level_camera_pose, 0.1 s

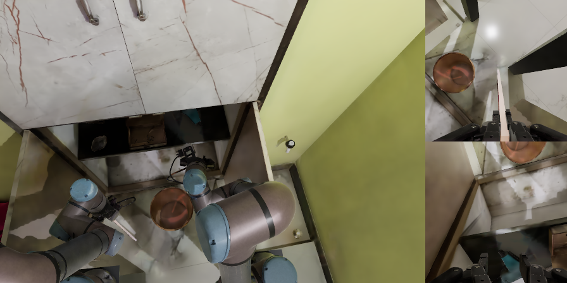R 22 1207 427, 5 82 57, -100 0 8, 44. L -341 1274 194, 2 99 -10, -55 -7 -83, 9. Camera 2183, 6 92 39, 100 -7 0
R505802357505582557400500508044 L415819299502599490445493417009

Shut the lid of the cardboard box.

R505802357505582557400500508043 L416835306520594474469481407000
